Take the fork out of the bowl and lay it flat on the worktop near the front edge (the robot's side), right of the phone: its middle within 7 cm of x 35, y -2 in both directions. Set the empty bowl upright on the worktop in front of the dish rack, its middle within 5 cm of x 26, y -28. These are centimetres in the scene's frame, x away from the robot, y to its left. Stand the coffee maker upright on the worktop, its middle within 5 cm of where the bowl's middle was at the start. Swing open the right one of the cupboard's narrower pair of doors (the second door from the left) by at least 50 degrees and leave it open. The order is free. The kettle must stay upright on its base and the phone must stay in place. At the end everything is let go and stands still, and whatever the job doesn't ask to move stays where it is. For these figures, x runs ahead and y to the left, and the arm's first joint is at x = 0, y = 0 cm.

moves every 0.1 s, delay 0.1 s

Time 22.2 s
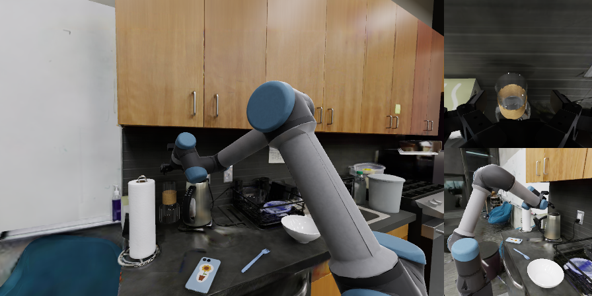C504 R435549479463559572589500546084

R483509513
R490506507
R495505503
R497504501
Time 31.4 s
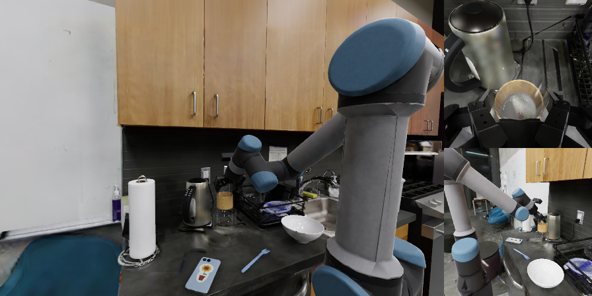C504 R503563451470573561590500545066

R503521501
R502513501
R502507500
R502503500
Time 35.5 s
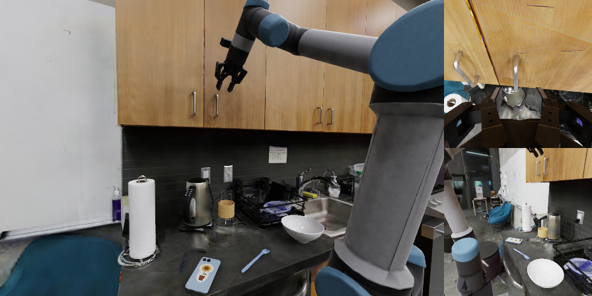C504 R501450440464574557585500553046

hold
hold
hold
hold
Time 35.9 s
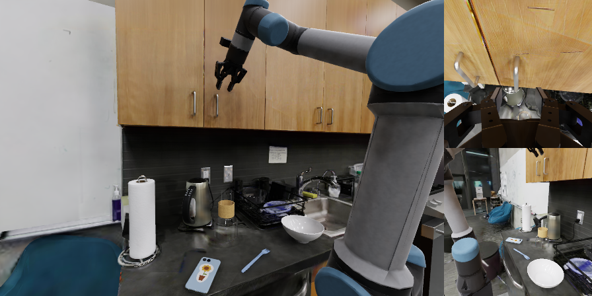C504 R500450440464575556585500553046

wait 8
R496509506
R490519512
R485530520
R480538526
R481538526
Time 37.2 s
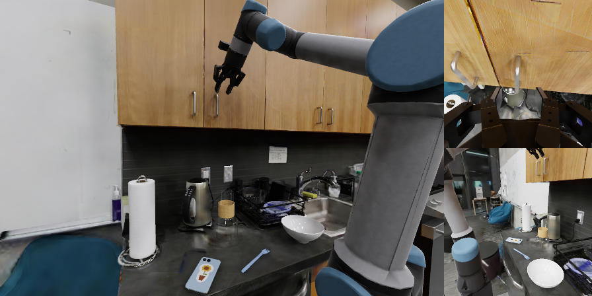C504 R498454443464574556585500553046

R482535525
R486529520
R489523517
R492516511500500500460
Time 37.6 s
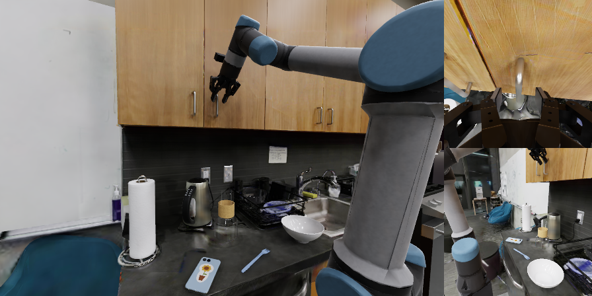C504 R494462448464574557585500553046

R495511508500500499460
R497507505500500499460
R498504503
R499503502500500500466
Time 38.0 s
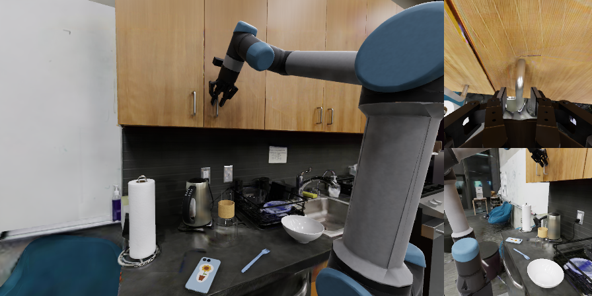C504 R493464450464574557585500553018

R499502501500500500482
R499502501500500500491
R499502501500500500491
R499502501499500500491
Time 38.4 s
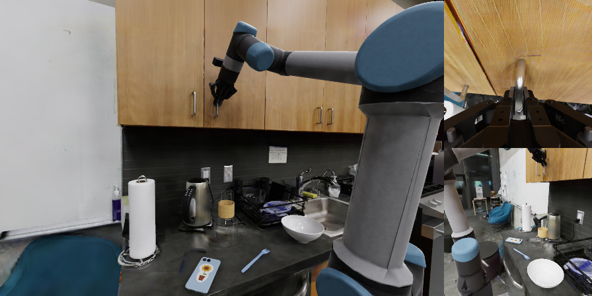C504 R493464450464574557585500553009

R499502501
R499502501
R499502501
R499502501
R499502501
R499502501
R499502501
R499502501
R502501496500497500491
R505501490500495500491
R513501479500490500491
R520501470499485500491
R529501461499480500491
R536501454499476500491
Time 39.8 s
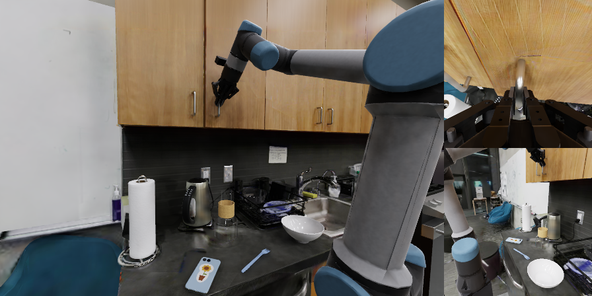C504 R497464445460574554580500560009

R543501452499474500491
R547501451500473500491
R549501454500473500491
R550501458500474500491
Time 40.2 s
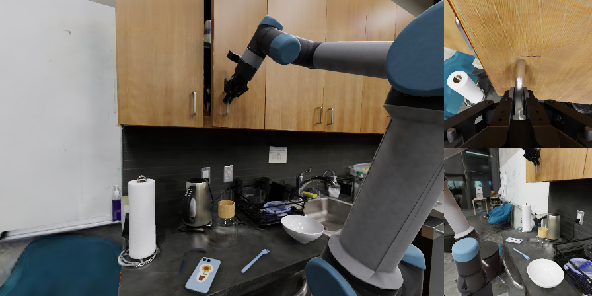C504 R507464433449575543565500576009

R548500463500476500491
R546500468500477500491
R543500473500479501491
R541500476500481501491
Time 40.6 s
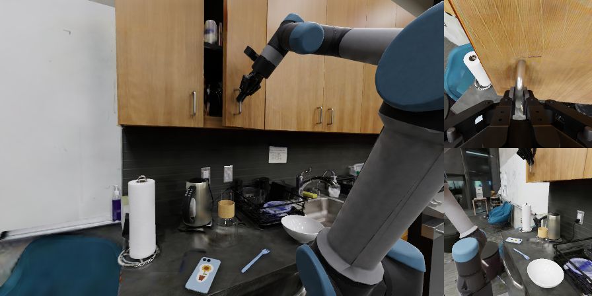C504 R519464425442575532548499588009

R539500479500482501491
R538500481499483501491
R537500483499484501491
R537500484499484501491
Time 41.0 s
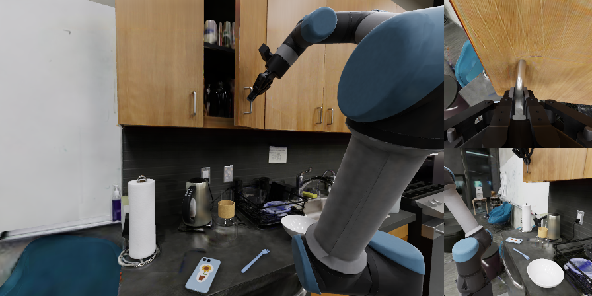C504 R529464421438575523534499594009

R537500486499484501491
R538500487500484501491
R540500488500483501491
R542500489500482500491
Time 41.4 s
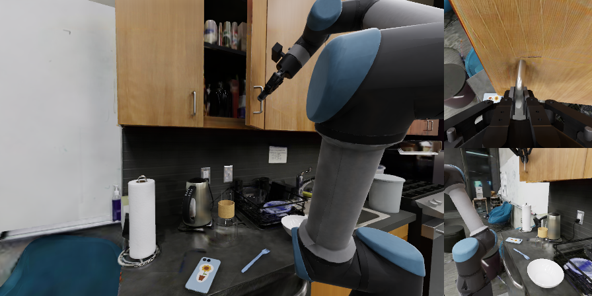C504 R538464418435574514521499598009

R542500491499483500491
R541500492499483500491
R535500494499486500491
R530500495499488500491
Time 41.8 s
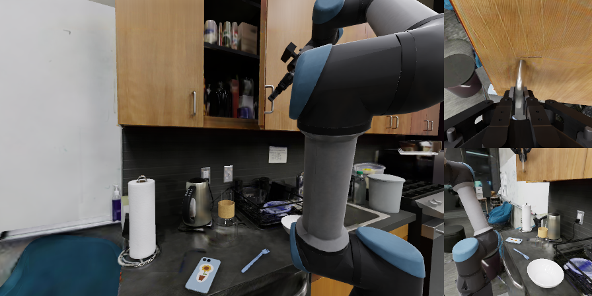C504 R547464416434575505507499600009

R520500496499492500491
R513500497499495500491
R507500498
R504500498
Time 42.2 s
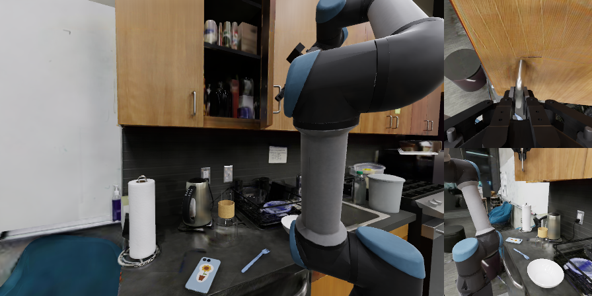C504 R552464416433574501500499600009

R502500498
R501500498
R501500498
R501500498
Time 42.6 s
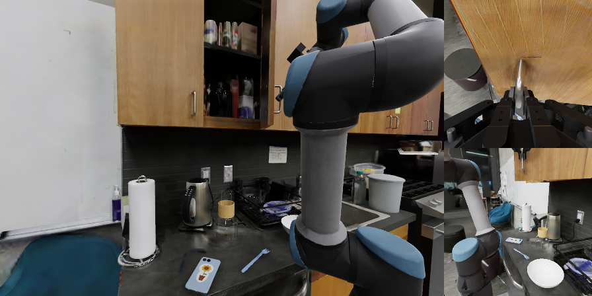C504 R552464416433574500500499600009

R501500498
R501500498
R501500498
R501500498
R501500498
R501500498
R501500498499500500536
R501500498499500500536
R500500498499500500536
R500500498500500500536
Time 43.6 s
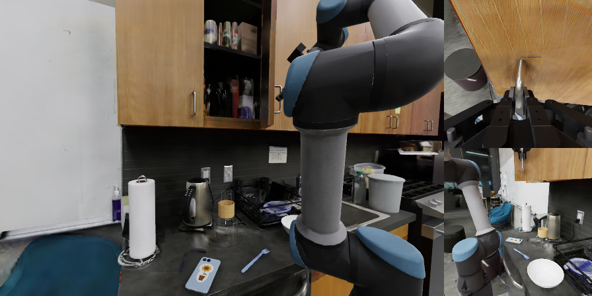C504 R553464416433574500500500600017

R508491498500500500528
R516482499500500500513
R528469499
R538458500
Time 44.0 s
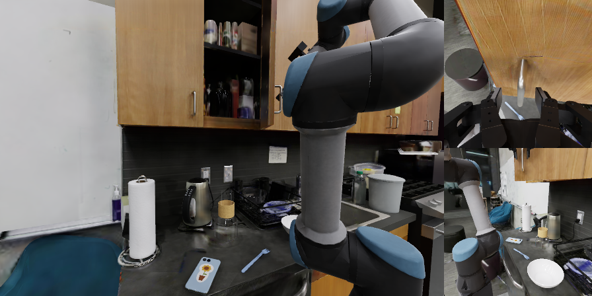C504 R555462415433574500500500600045

R539457500
R537460500
R526471500
R517482500
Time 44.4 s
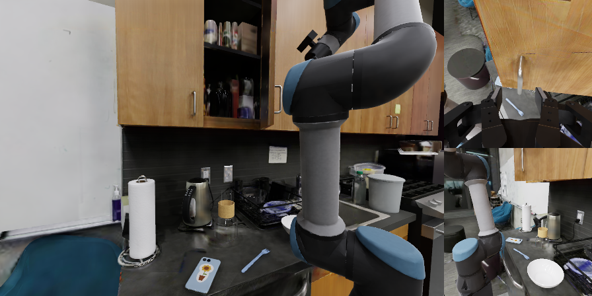C504 R564452415433574500500500600045

R509490501
R505495501
R503498501
R502499501
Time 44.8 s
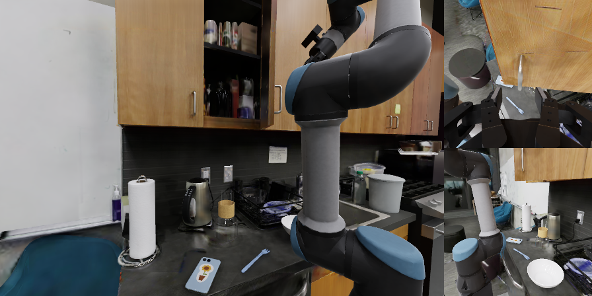C504 R566449415433574500500500600045

hold
hold
hold
hold
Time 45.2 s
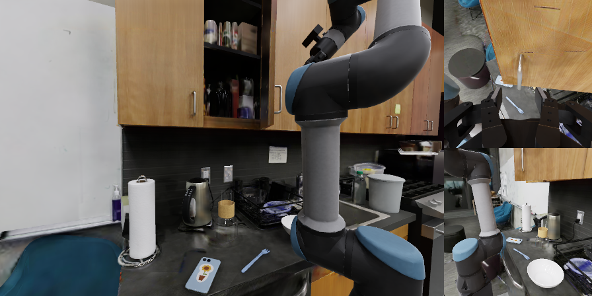C504 R566449416433574500500500600045

hold
hold
hold
hold
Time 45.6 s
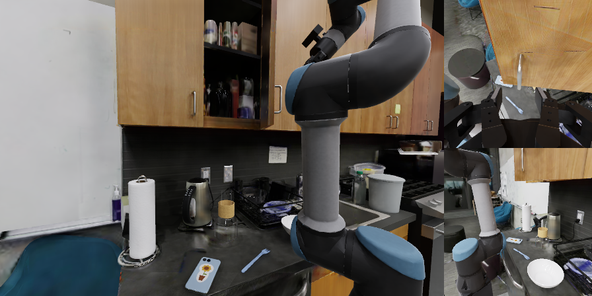C504 R566449416433574500500500600045

hold
hold
hold
hold
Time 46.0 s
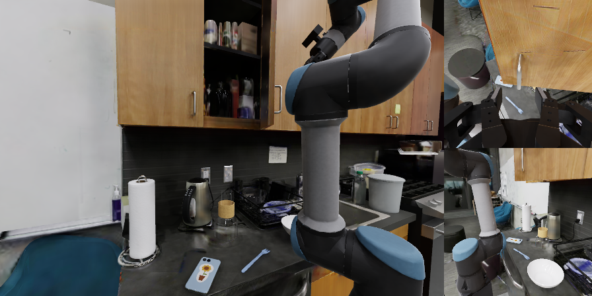C504 R566449416433574500500500600045

hold
hold
hold
hold
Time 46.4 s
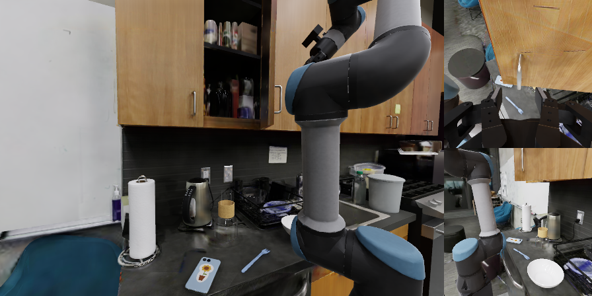C504 R566449416433574500500500600045

done
